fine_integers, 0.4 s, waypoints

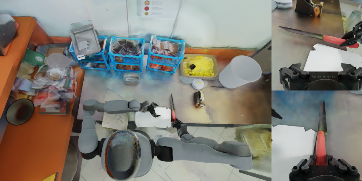R 245 -402 28, 66 7 -74, 12 -99 0, 25. L 312 -269 41, 2 -82 -58, -97 -16 19, 102. Camera 43 -44 1289, 35 1 -94, 3 -100 0
24459,-40185,2752,-28949,-1693,-11071,2512,31233,-26896,4083,18189,-13969,7476,10180

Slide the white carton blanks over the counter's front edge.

24665,-40620,1777,-28990,-1688,-10971,3944,31280,-26873,4126,18230,-13895,7579,10180
